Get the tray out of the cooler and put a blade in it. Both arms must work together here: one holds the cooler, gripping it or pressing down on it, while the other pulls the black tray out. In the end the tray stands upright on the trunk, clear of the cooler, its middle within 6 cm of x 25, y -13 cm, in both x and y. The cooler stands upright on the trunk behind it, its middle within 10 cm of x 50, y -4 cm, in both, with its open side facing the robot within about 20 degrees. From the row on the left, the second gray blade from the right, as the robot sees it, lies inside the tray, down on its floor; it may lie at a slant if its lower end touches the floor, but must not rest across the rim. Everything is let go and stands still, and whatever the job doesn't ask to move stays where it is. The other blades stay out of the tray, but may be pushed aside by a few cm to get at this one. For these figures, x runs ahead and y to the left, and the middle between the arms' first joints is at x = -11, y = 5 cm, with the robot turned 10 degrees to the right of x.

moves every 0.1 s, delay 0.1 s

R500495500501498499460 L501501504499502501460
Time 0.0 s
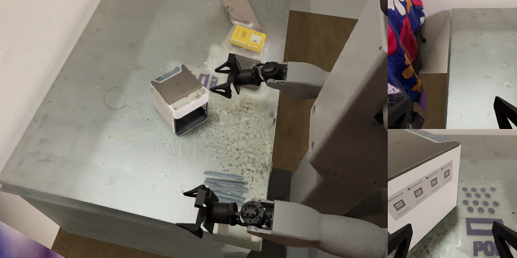C558 R515733447410538522523499597089e668720405 L486733325410537521523501597089e642720294

R500489498501495498460 L500500506497504502460
R500478498502490495460 L501501513494509503460
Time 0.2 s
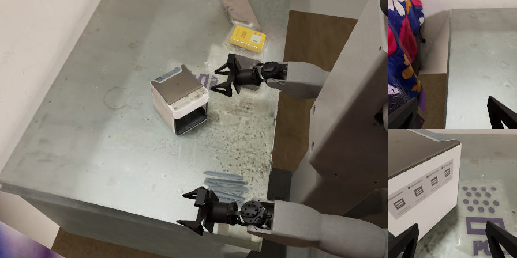C558 R515733447411540521522498598065e668720406 L486733326410537522525502597065e642720293

R499468500504486494460 L502503518491512503479
R498459501505484494470 L503504522490515504495
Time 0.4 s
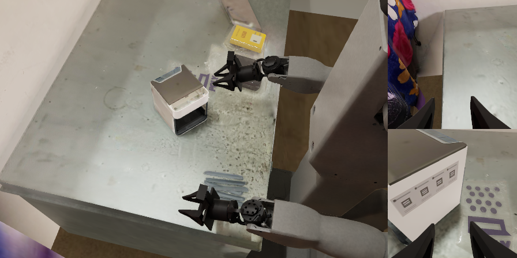C558 R516730446411544514514497599031e668720413 L487734329411537527531507595036e641720289

R498458501506483493487 L503504523490516505500
R494462498505483493500 L502503522489515505500
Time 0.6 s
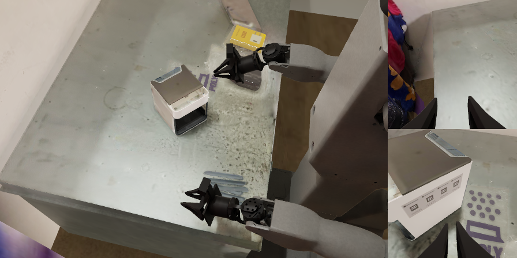C558 R516722447413548505503494600008e667720424 L488735335414537534542514590033e639719283

R492465496505482492500e476490575 L502502522489515505500
R483473496506482492500e466487578 L502501524490516505500
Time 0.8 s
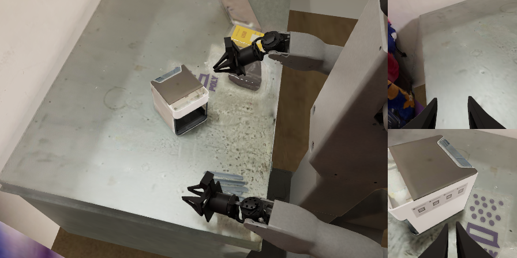C558 R515717446415553497491492599009e664719436 L490737340417537541551522583033e636719276

R477481493506480491500e458483580 L501502523489516505500
R469487491506479491500e449470595 L500503523489516506500
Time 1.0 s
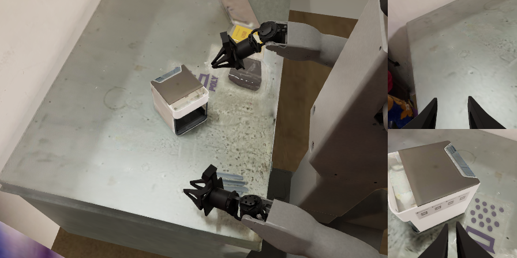C558 R512712446418556490482490598009e659717447 L491738345421538547559529575033e632718271

R464492491506478490500e441455605 L500502524490516506500
R461494492507477488500e432443609 L500502523490515505500
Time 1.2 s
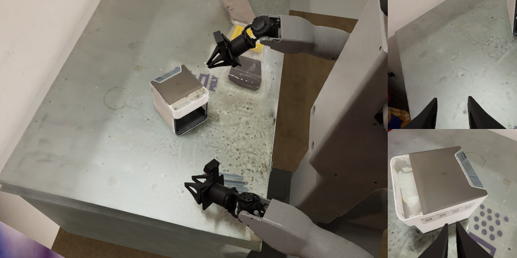C558 R508710443421559483472490595009e653714458 L492739350425539554566537565033e626718266

R457495492508474487500e421435607 L500501523490515505500
R453494494509472486500e411429601 L500500524490516506500
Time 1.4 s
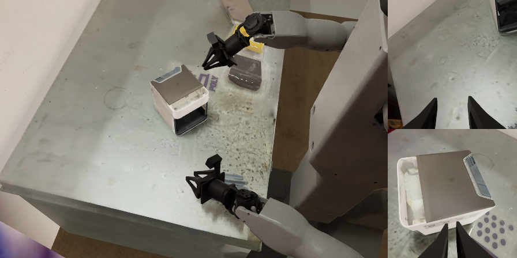C558 R505710441425562477463490592009e647710469 L493741355431542559572543555033e621718262

R450494496510471484500e403424593 L499501524490516506500
R446494497511469483500e395420584 L498501523489515506500
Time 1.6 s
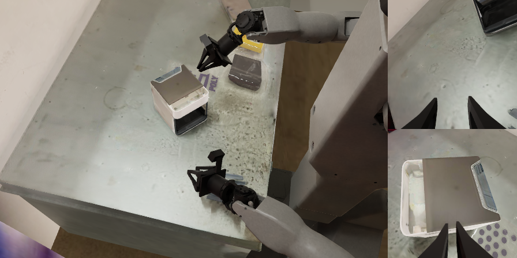C558 R500710438430565472455490589009e640706477 L495742361437544563576548543033e615717259

R443494498511467481500e387416576 L498500523490515506500
R439493499512465480500e379413567 L498499524490516505500
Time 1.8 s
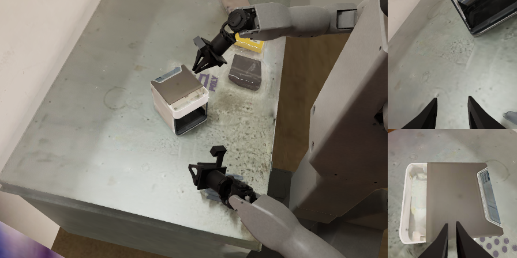C558 R497710436434568467447490584009e633702483 L496743366442547567579554530033e608717256

R434493501513462478500e370410559 L498501524490516505500
R431491503514460477500e364408551 L497499524490515506500
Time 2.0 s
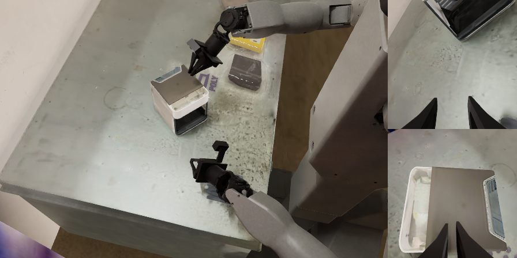C558 R493710433439570463441491580009e626699486 L498745371450551570581557517033e601717255

R427490505515458476500e358406542 L497499525491515506500
R434490510515462478500e371410538 L496497516495509504500
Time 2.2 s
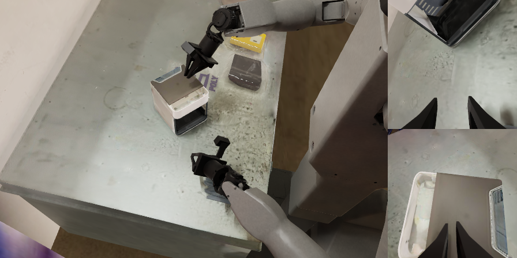C558 R490710431444572459435493575009e619697489 L499746376456555571580560503033e594717255

R437489513516464479500e377412533 L494497515495509505500
R440489516516466479500e382414528 L497499519492512505500
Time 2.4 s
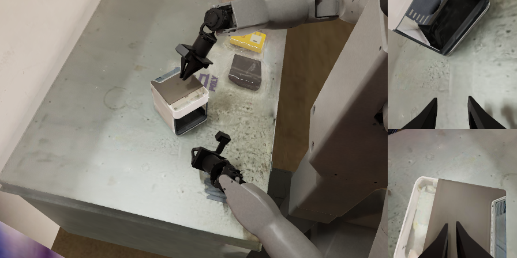C558 R487710429449574455429494571009e613694491 L498746380459556572578562495033e589717256

R446488520515470481500e395419525 L504504527490516504500
R453488522515474483500e407424523 L496497527491516506500
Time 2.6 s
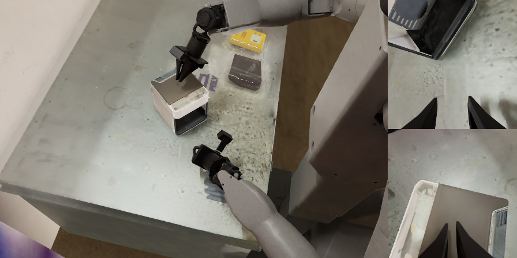C558 R483711427455576453425495565009e607691492 L501749383466562571576562482033e584716257

R459487524514477485500e420429521 L493495527491515507500
R464487525513481487500e431436518 L495496528491515506500
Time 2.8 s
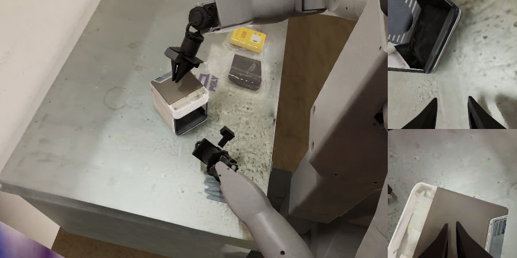C558 R481711427460578452420497560009e601687494 L502750388472566570571563469033e577716259

R470487525511485489500e443442516 L498498528492515505500
R475487524510488491500e453450514 L499497526493513504500
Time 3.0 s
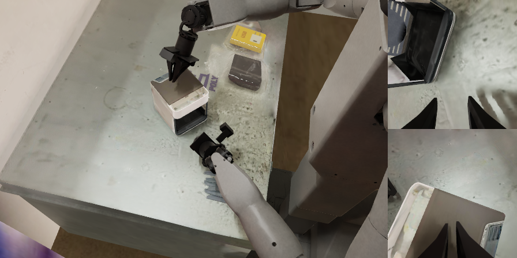C558 R478711427466581452417498556009e595683495 L502751392477570568565563457033e571716262

R479488522508491493500e464458512 L496496519495509504500
R484489519507494495500e473466509 L496495516496508504500
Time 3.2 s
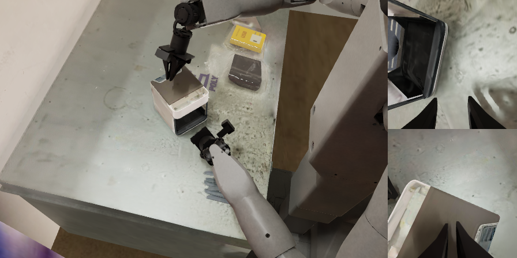C558 R476710429471583452414500552009e591679496 L503752397482573566560561449033e566716266

R488491515505496497500e482475507 L498497514497507503500
R492492509503498500500e491485505 L499498513497506502500
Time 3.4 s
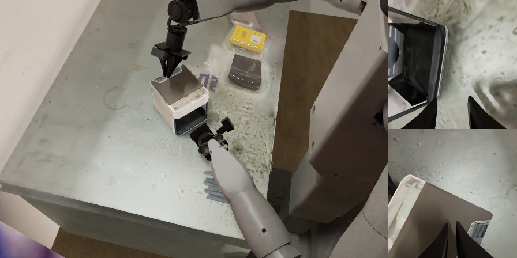C558 R474709431475585454413501549009e587674498 L503752399483575565556561444033e563716268

R496495504 L498496512498505502500
L498496512498505502500
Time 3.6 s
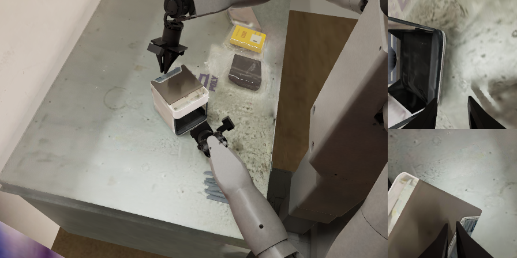C558 R472707434475586456412499548009e585671499 L503752401485576563553560440033e561716270

R502504498 L498496508499503501500
R502504498 L499496508499503501500
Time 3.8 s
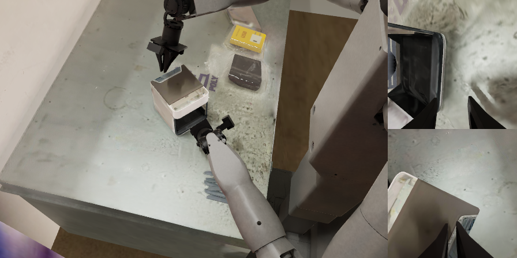C558 R472707434475586456412499548009e585671499 L503752402487577562551559438033e559716271

R501503498 L499497509498504502500
L499498509498504502500
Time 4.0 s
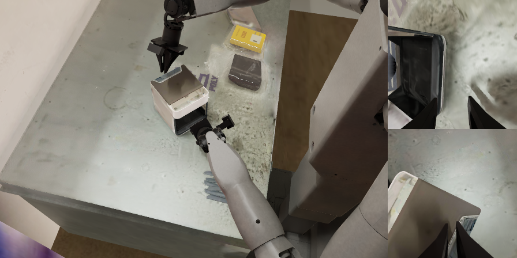C558 R472707434475586456412499548009e585671499 L503753403488578562550559436033e558716272

Re499495502 L498495508
Re500495503 L498495504
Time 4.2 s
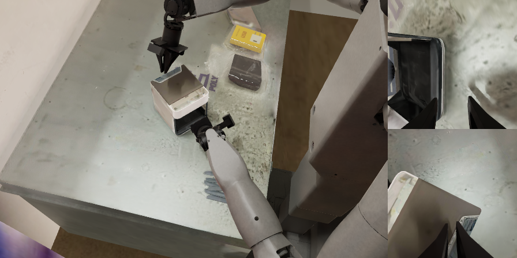C558 R472708433475586456412499548009e585671499 L503753404488579561548558434033e557715273

R500498501 L498497502
R498495503 L498497502
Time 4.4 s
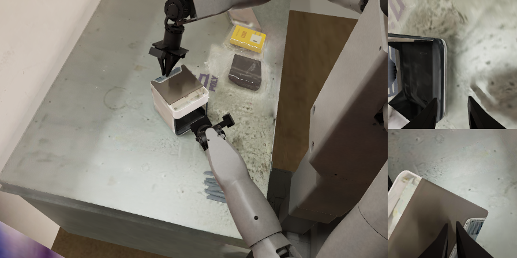C558 R473709433477586455412501547009e585670499 L503752404488578561548558434033e557715273

R499498502 L500497503
L500498502
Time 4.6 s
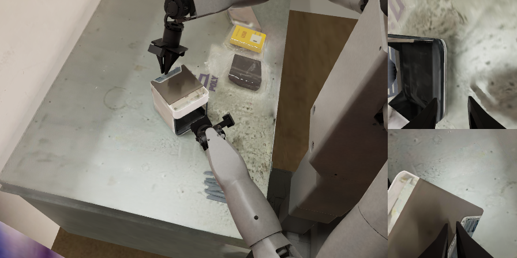C558 R472708433476586456412500548009e585670499 L503752405488578561547558434033e557716274

L499498501
hold
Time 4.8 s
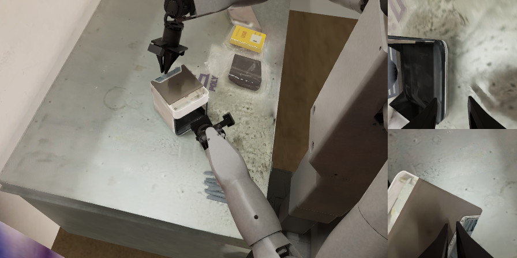C558 R472707434475586456412500548009e585670499 L503752405488578561547558434033e557716274

hold
hold
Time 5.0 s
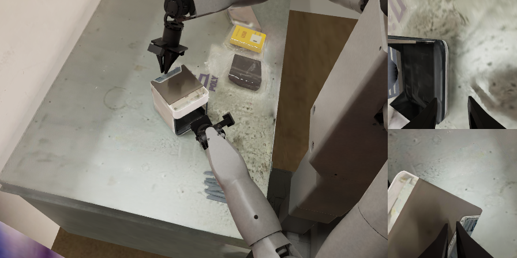C558 R472708434476586456412500548009e585670499 L503752405488578561547558434033e557716274

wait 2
L491507510
L485512518500501500500
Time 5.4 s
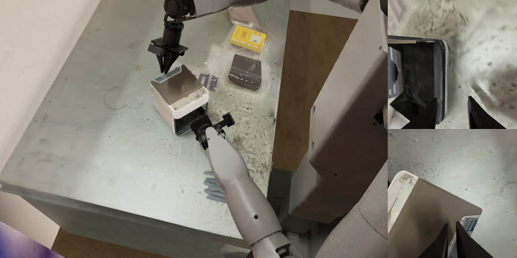C558 R472708434476586456412499548009e585670499 L503752405489578561547558434033e557716275

L482511521
L487507519
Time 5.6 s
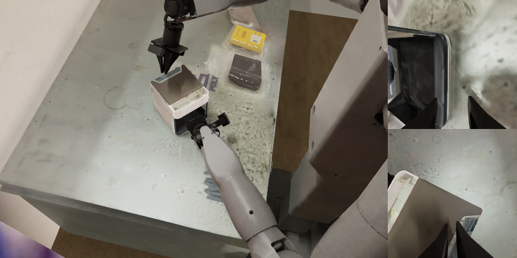C558 R472708434476586456412499548009e585670499 L499756408489579560547558433033e555716278

L491506516
L493505512
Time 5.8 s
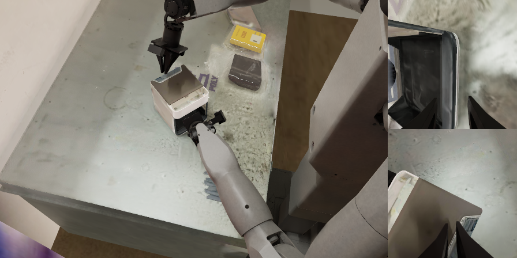C558 R472708434476586456412500548009e585670499 L497757412489579561547558433033e554717282

L495507508
L496507506
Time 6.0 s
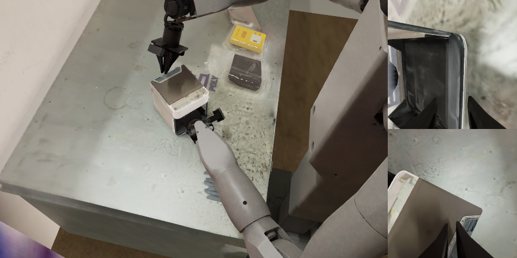C558 R472708434476586456412500548009e585670499 L496758414489578561547558434033e553717285

L498506503
L500504502
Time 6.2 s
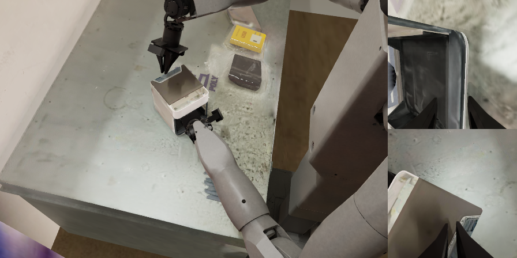C558 R472708434476586456412500548009e585670499 L495759414489579561547558433033e553717286

L500504502
L500505502
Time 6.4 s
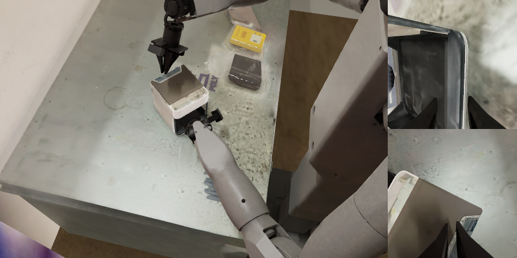C558 R472708434476586456412500548009e585670499 L495760415489579561547558434033e553717286

L501506501
L501506500
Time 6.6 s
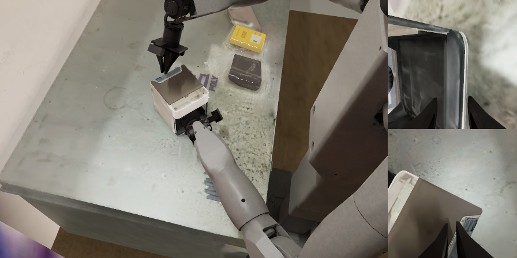C558 R472708434476586456412500548009e585670499 L494761415489578561547558434033e553717286

L501507500
L501505500
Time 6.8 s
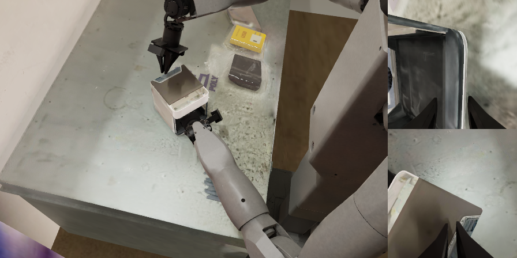C558 R472708434476586456412500548009e585670499 L494761415488578561546559434033e553717286

L501503501
L501503501
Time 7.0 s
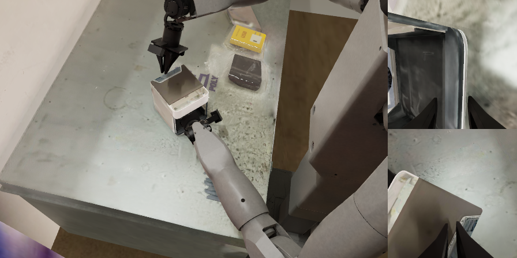C558 R472708434476586456412500548009e585670499 L494761415488578561546559434033e553717287

L501503500
L501502500
L501502500
L500502500
hold
L500504500
L500506500
L500506500
L500505500
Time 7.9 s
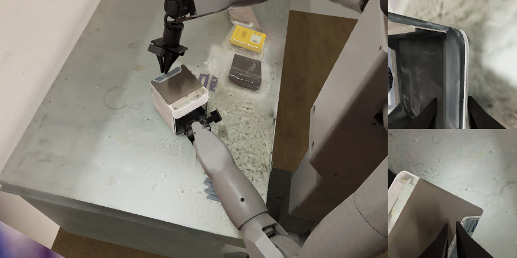C558 R472708434476586456412500548009e585670499 L494761416488578562546559434033e553717287

L500505499
L501505499
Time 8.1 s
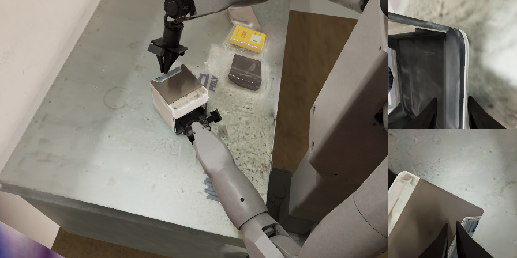C558 R472708434476586456412500548009e585670499 L493761416488578562546560434033e553717287

L501505499
L501505499
L501505499
L501505499
L501505499499500500467
L501505499499500500467
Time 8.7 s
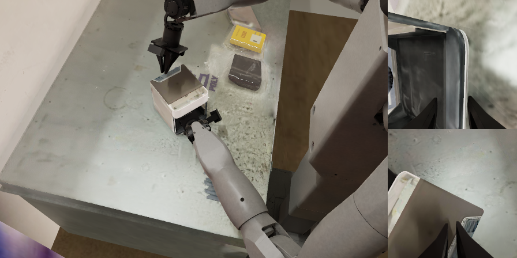C558 R472708434476586456412500548009e585670499 L493762416488578562546559434026e553717287

L500502499500500500482
L500501499500500499484
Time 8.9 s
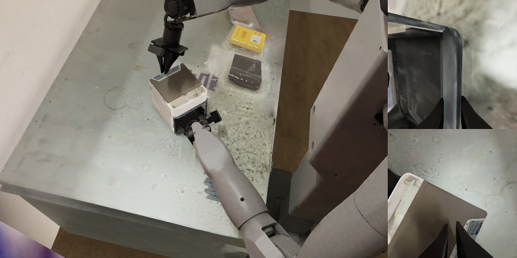C558 R472708434476586456412500548009e585670499 L493762416488578562545560434018e553717287

L500501499500500499484
L500501499500500500484
L500502499
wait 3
L499500499500497500490
L498500499500495500490
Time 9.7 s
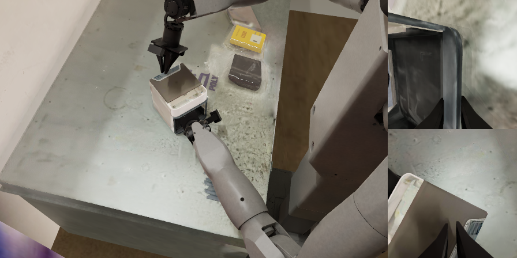C558 R472708434476586456412500548009e585670499 L493762416488578562546560434018e553717287

R498502495 L495499496500489500490
R496503490 L493499494500484500490
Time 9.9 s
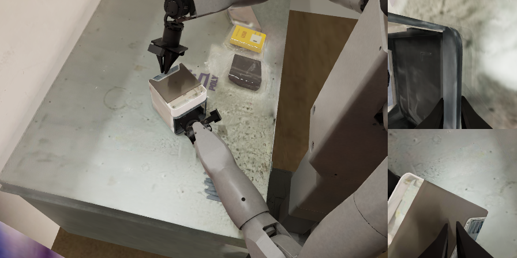C558 R472708434475586456412499548009e585670499 L493762416485577561549560436018e554718288

R493507478 L493499491500482500490
R490510467 L491499489500481500490
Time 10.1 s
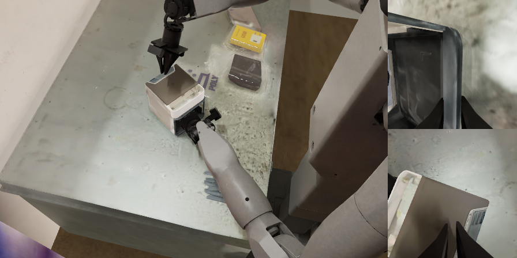C558 R471708432475586456412499548009e584670498 L492762415478577560556560442018e557719288

R489512461 L490499487500482500490
R488512461e477509481 L490499486500483500490
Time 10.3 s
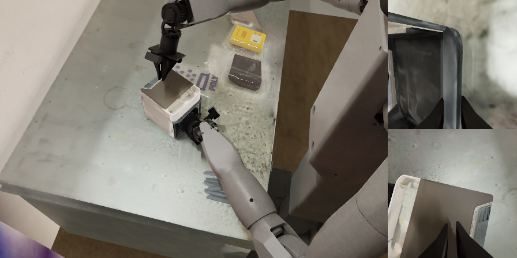C558 R469710426475586456412499548009e581673496 L490762413471577556563560450018e560721288

R491509472e483504487 L493499489500488500490
R491506473 L492499488500487500490
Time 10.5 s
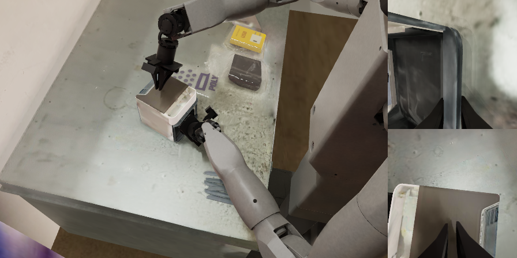C558 R467714418476587456412499547009e577675492 L489762411465577553568560457018e563722288

R488506470 L490499486500485500490
R489507475 L490499487500487500490
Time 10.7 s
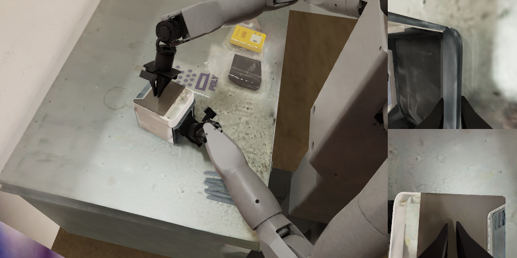C558 R466715414476586456412499547009e574676489 L487762409461577550571560463018e564722289

R491509470 L489499485500486500490
R491510467 L487499481500483500490
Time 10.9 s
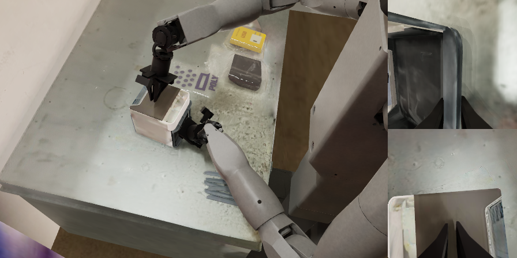C558 R463716409475586456412499548009e571677486 L486762407457577546574560470018e567723289

R491509473 L485499478500481500490
R495507478 L486499479500482500490
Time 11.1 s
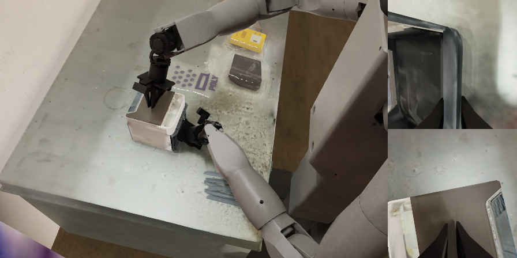C558 R461717403475586456412499548009e568679483 L483762403451577541578560479018e569724290

R497507490e493497497 L490499484500486500490
R498510500e497495502 L494499489500491500490e518506513
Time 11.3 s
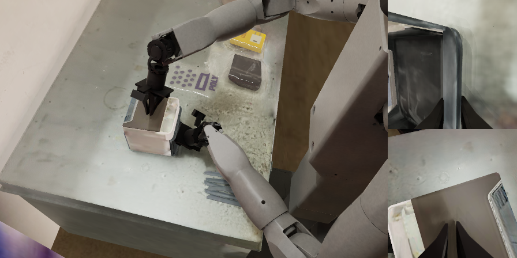C558 R461719398476586455412499547009e565680480 L480762399447577535579560488018e571725291

R499507504 L496499495500496500490e517506514
R497504504 L499500497
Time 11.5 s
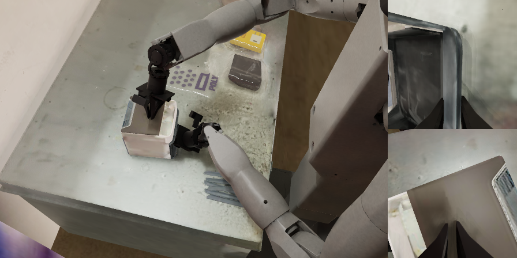C558 R461721398477586455412501547009e565680480 L478762396445578531580560492018e574726293

R499505502 L503499504
R499507502 L500497501
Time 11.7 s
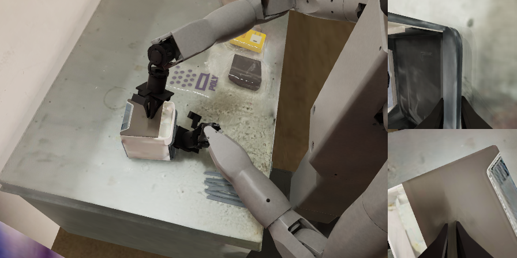C558 R461722398476586455412500547009e565679480 L478762396444577530580560493018e576727295

R499509502 L500497501e511503510
R499511501e499497502 L501497501e514504512
